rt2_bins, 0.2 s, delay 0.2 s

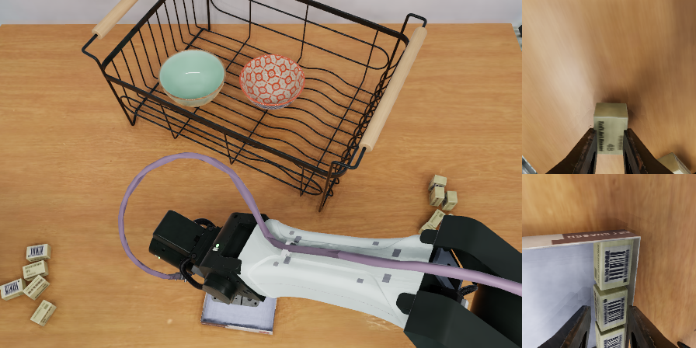R 235 15 30, 38 -5 -92, 91 -12 39, 27. L 162 431 23, -3 -1 -100, 95 -30 -2, 19. Camera 0 -9 721, 49 0 -87, 0 -100 0

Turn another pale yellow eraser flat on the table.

0 122 110 142 137 132 91 183 129 113 147 134 127 100 222
